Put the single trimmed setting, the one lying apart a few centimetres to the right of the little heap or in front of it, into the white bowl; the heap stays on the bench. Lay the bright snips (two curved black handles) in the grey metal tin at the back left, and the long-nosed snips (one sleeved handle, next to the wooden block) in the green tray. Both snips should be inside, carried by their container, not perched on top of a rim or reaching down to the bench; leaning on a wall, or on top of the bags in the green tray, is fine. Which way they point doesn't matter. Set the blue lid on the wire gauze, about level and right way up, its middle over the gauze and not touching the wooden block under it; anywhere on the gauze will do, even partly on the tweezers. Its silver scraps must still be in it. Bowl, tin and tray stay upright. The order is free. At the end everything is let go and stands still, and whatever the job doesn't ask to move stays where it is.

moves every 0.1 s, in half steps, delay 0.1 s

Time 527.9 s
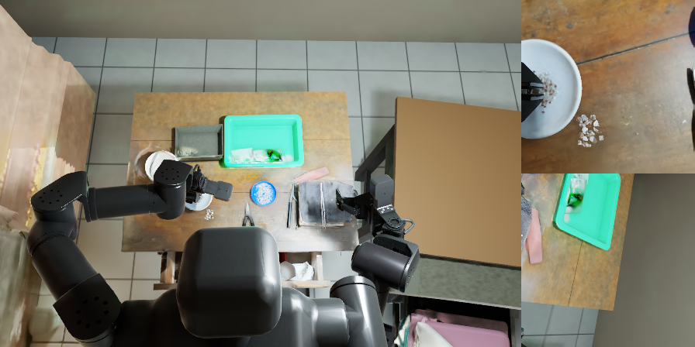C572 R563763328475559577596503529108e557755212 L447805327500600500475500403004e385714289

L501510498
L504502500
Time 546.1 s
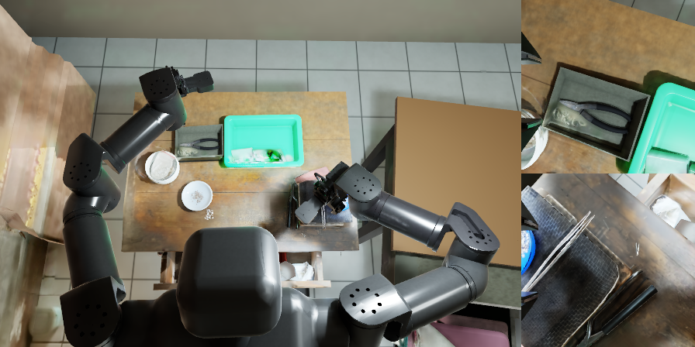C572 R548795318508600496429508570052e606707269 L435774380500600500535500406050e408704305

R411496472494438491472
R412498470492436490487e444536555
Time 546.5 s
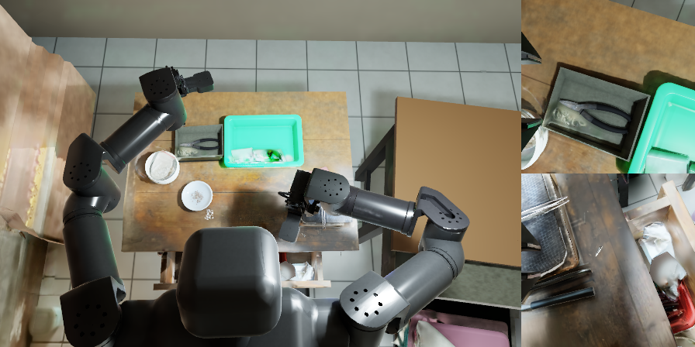C572 R530795311517598496406518529019e596714281 L435774380500600500535500406050e408704305

R452550486498468496500
R479554492498484496500
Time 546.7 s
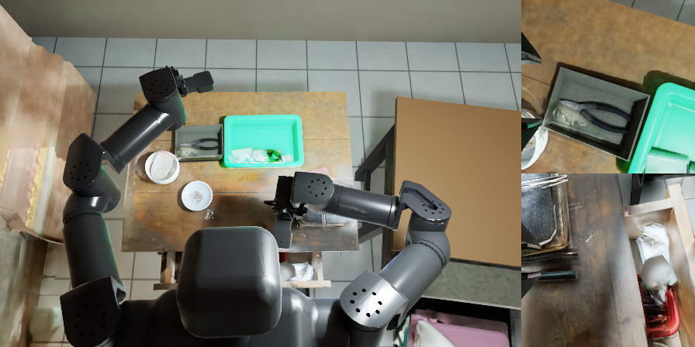C572 R523798309519598498403519514018e590717285 L435774380500600500535500406050e408704305

R494548494
R501526498
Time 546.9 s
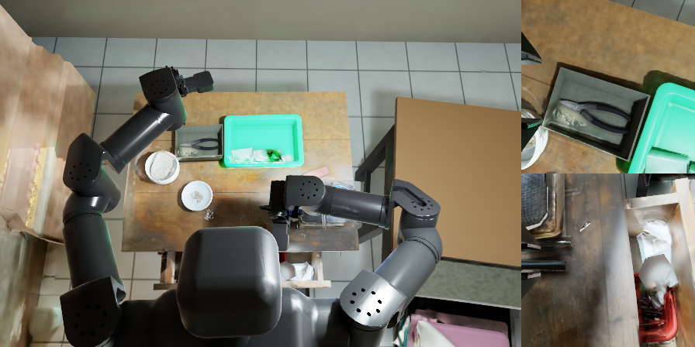C572 R522803309520598498403520510018e587719286 L435774380500600500535500406050e408704305

R501508498
hold
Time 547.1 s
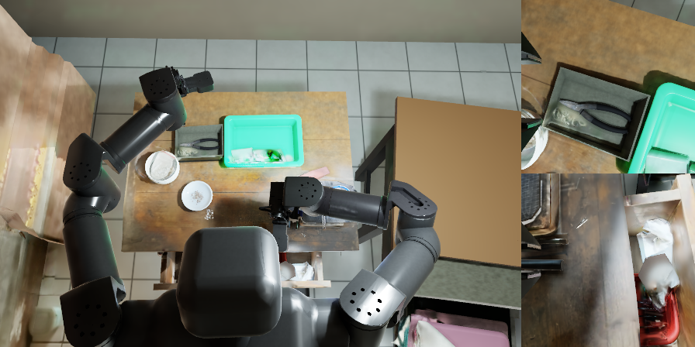C572 R522806308521598498403521510018e586720286 L435774380500600500535500406050e408704305

hold
R500510500
R498520499500502500500
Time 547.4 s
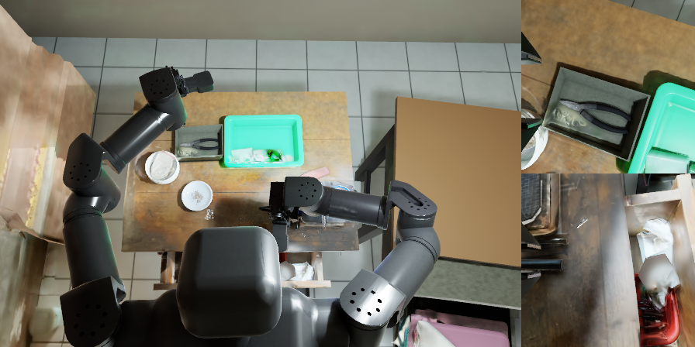C572 R522806308521598498403521510018e586720286 L435774380500600500535500406050e408704305

R499522497
R500520500
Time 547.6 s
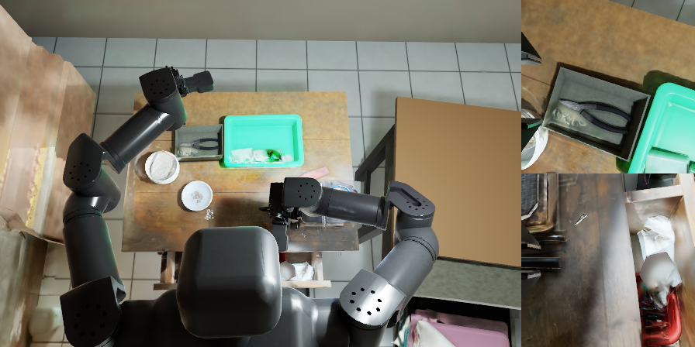C572 R522808308521598498403521510018e586721286 L435774380500600500535500406050e408704305

R502514501
R501508498
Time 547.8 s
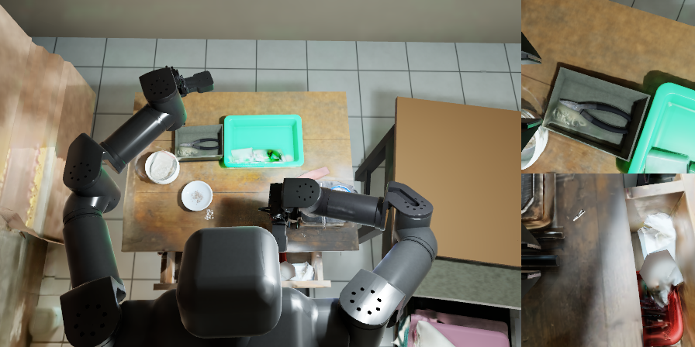C572 R522810309521598498403521511018e585722286 L435774380500600500535500406050e408704305

R501504498500500500481
R500502500500500500481
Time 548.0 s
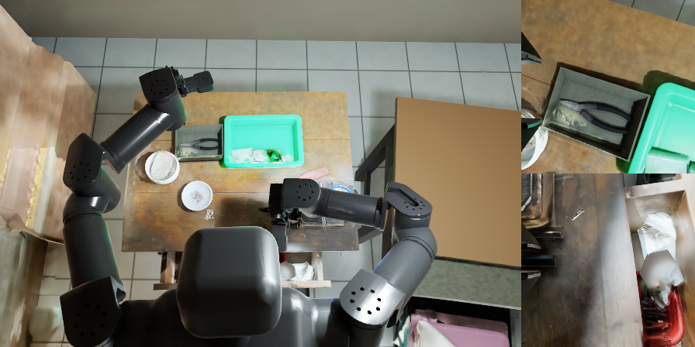C572 R522810308521598498403521511015e585722286 L435774380500600500535500406050e408704305

R500500500500500500489
R500500500500500500489
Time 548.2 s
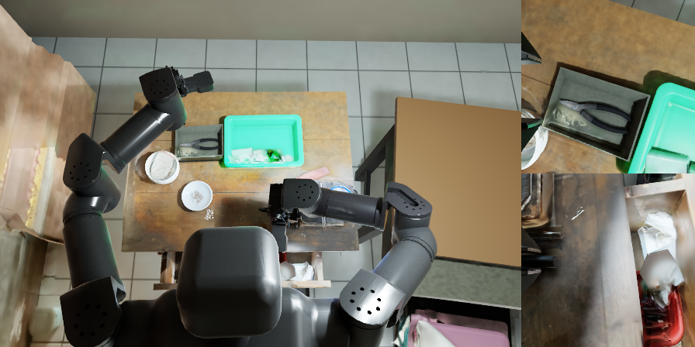C572 R522810308521598498403521510012e585722286 L435774380500600500535500406050e408704305

R500500500500500500489
R500490500
R500480500
R500460500
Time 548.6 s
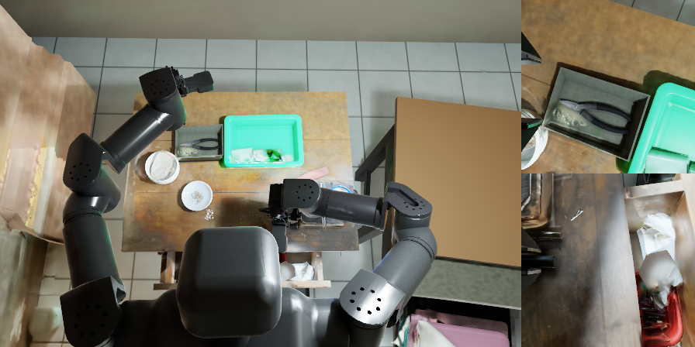C572 R522810308521598497403521510012e585722286 L435774380500600500535500406050e408704305

R500446504
R498446506
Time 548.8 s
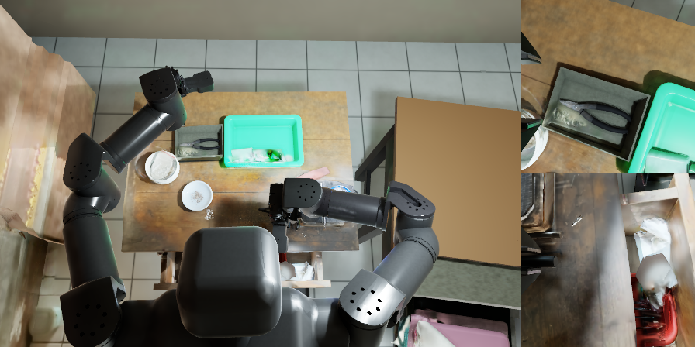C572 R522806307521598497403521510012e586720286 L435774380500600500535500406050e408704305

R498450506
R498470506e506478509
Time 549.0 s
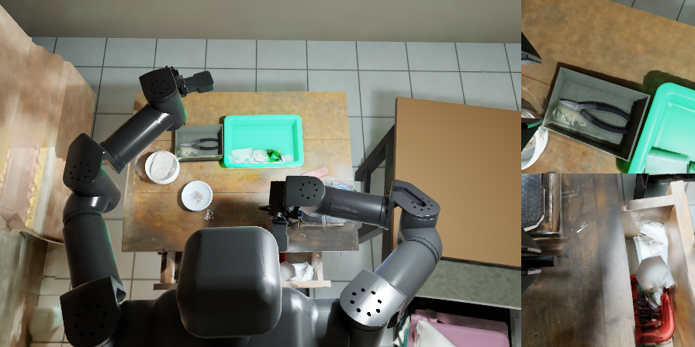C572 R522801307521598497403521510012e587719286 L435774380500600500535500406050e408704305

R498488506e502484508
R502496504
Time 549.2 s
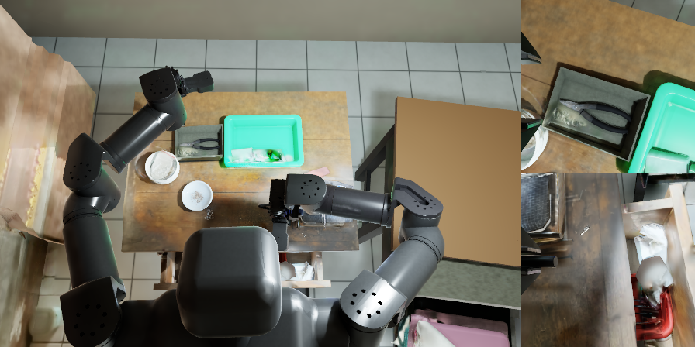C572 R521799308521598497403521510012e588717287 L435774380500600500535500406050e408704305

R499496502
R499496502
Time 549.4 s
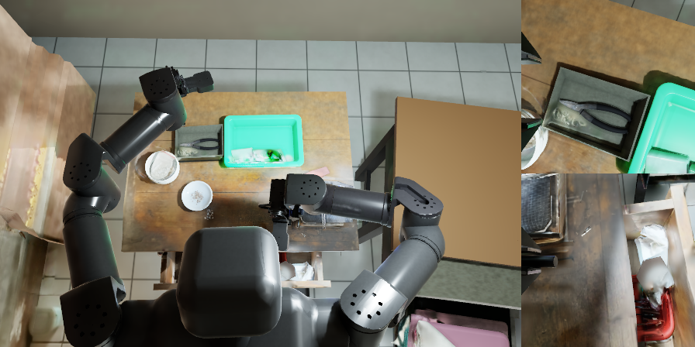C572 R522798308521598498403521510012e588716287 L435774380500600500535500406050e408704305

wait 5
R492496521502512504490
R482494543507524507490
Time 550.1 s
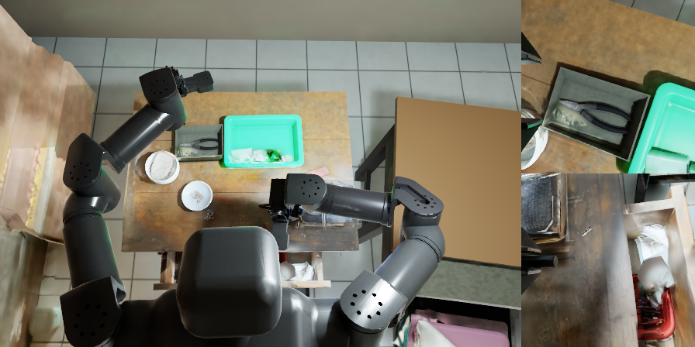C572 R521798309520598497403520512012e588716288 L435774380500600500535500406050e408704305

R473492568511536509490
R466490576510540511490
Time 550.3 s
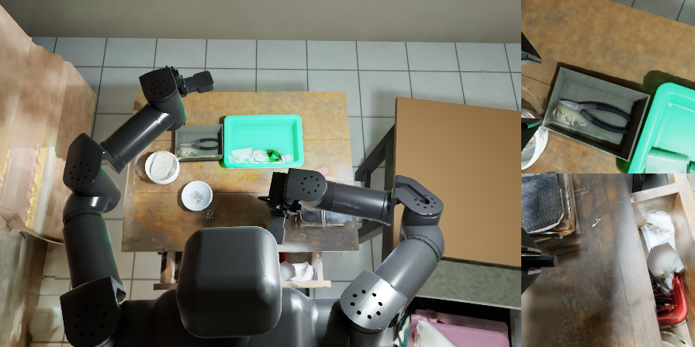C572 R519797314517598499404517523012e587716288 L435774380500600500535500406050e408704305

R462490590513546513490
R459492597515552514490
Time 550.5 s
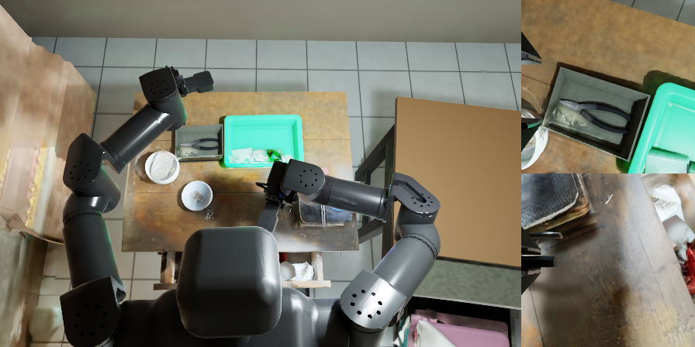C572 R516796323513599500408512538012e585717290 L435774380500600500535500406050e408704305

R458496599514552516490
R456500600514552516490
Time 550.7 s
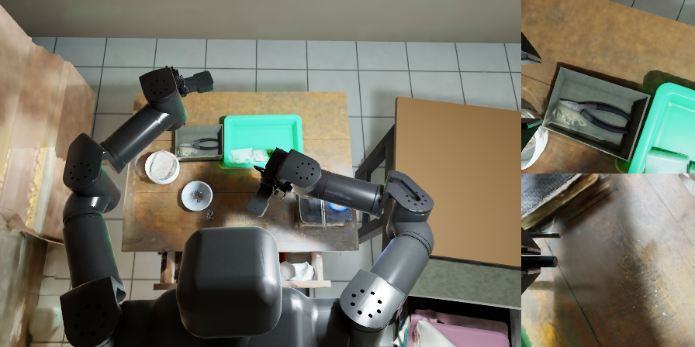C572 R512795333508600504417505556012e581719291 L435774380500600500535500406050e408704305

R456502600512554515490
R456502600512554515490
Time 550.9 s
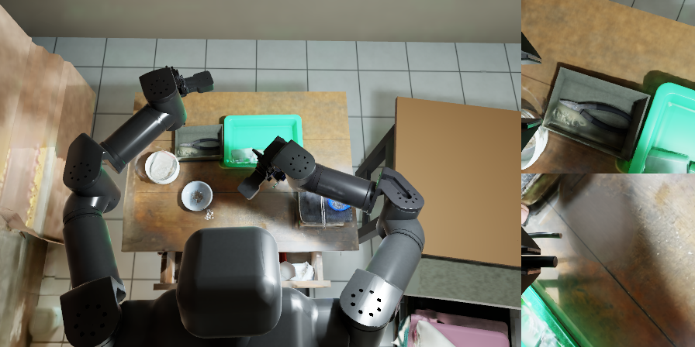C572 R508795344504600508430497571012e576721293 L435774380500600500535500406050e408704305

R456502600514554516490
R456502600514554516490
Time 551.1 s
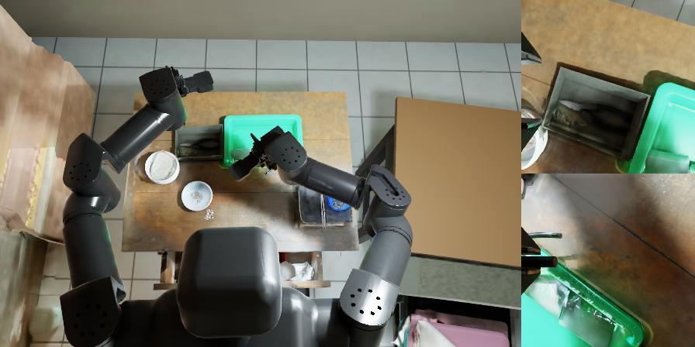C572 R503795355500599513445490583012e569723295 L435774380500600500535500406050e408704305

R458502596512552515490
R460502593512550515490
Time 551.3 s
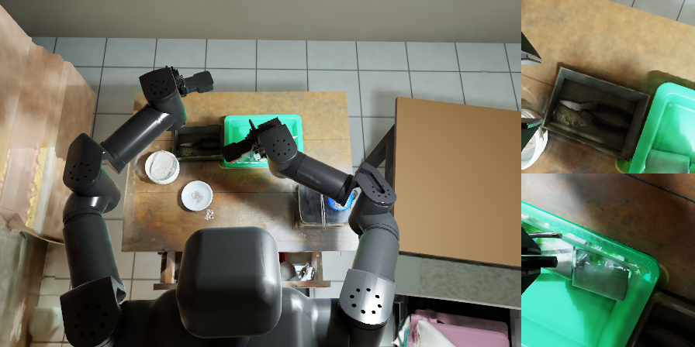C572 R499795366498598518463482591012e560725297 L435774380500600500535500406050e408704305

R466520573508536510490
R473538554504522505490
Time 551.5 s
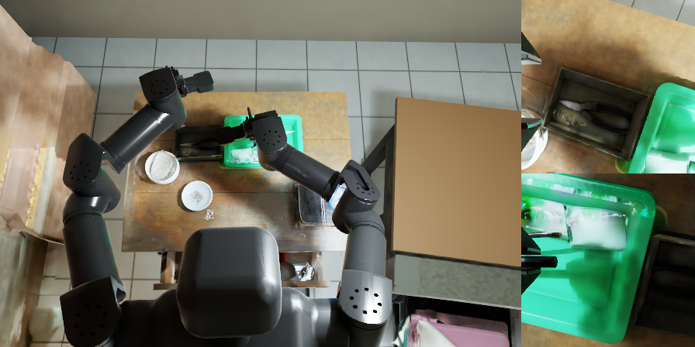C572 R495795375497597523480477595012e551726299 L435774380500600500535500406050e408704305

R487546527501510503490
R495544508
